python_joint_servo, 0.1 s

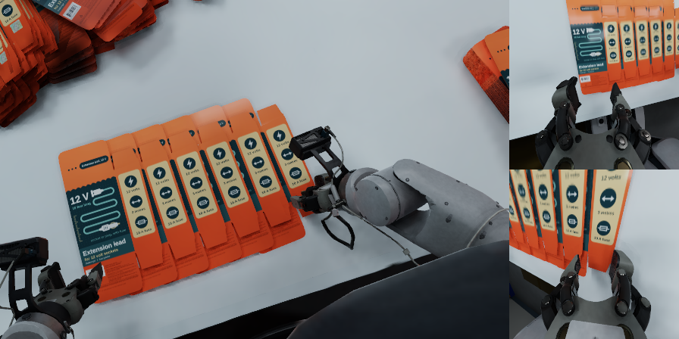R joints -69 -55 45 -95 -30 24 48, 371 -98 22, 30 40 -87, 18 -92 -35, 55. L joints 111 -50 -96 -118 40 3 -49, 342 312 130, 55 -24 -80, -13 -97 20, 56. Camera 196 61 1063, 24 -8 -97, -31 -95 0
right.servo_j([-1.207, -0.967, 0.778, -1.660, -0.530, 0.416, 0.834])
right.gripper.move(0.055)
left.servo_j([1.946, -0.881, -1.677, -2.066, 0.691, 0.061, -0.852])
left.gripper.move(0.056)

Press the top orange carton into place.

left.servo_j([1.894, -0.878, -1.626, -1.906, 0.616, -0.035, -0.888])
left.gripper.move(0.055)
